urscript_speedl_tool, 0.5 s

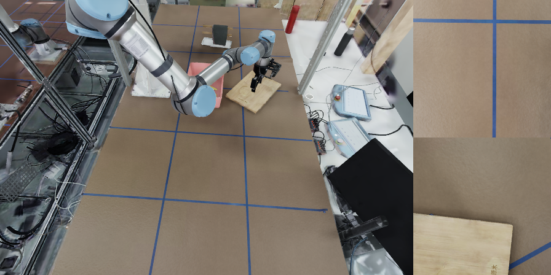R 299 850 950, 3 100 -3, -54 0 -84, 87. L 91 767 1949, 2 100 -4, -6 -3 -100, 87. Camera 1006, 1 82 57, 100 -1 0

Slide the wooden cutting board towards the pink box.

speedl(in_tool([-0.008, 0.004, -0.005, 0.01, -0.01, 0.00]), a=5) # right
rq_move(0) # right
speedl(in_tool([0.000, 0.000, 0.000, 0.00, 0.00, 0.00]), a=5) # left
rq_move(1) # left
